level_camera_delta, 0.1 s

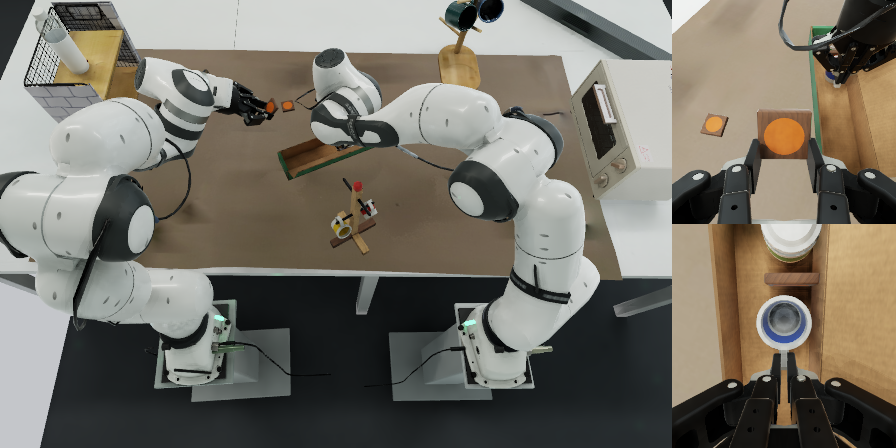R 8 1030 716, 7 100 3, 41 0 -91, 7. L -192 907 739, 64 71 29, 41 0 -91, 39. Camera 1079, 0 92 40, 100 0 0

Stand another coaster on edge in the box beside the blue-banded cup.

R511501498500500500493 L500500500500500500461
